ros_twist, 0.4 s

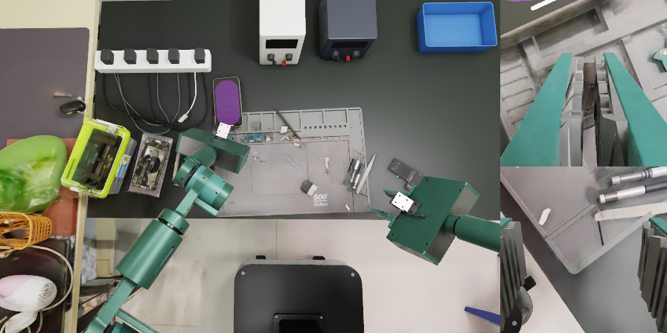R 429 -143 123, 22 33 -92, 82 -57 0, 44. L 602 226 26, 41 -15 -90, -34 -94 0, 5. Camera 421 140 814, 13 3 -99, 1 -100 -3

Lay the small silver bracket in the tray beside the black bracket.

right_twist: {linear: {x: 0.000, y: 0.000, z: 0.000}, angular: {x: 0.00, y: 0.00, z: 0.00}}
right_gripper: {position: 0.045}
left_twist: {linear: {x: 0.000, y: -0.002, z: -0.004}, angular: {x: 0.00, y: 0.00, z: 0.01}}
left_gripper: {position: 0.001}
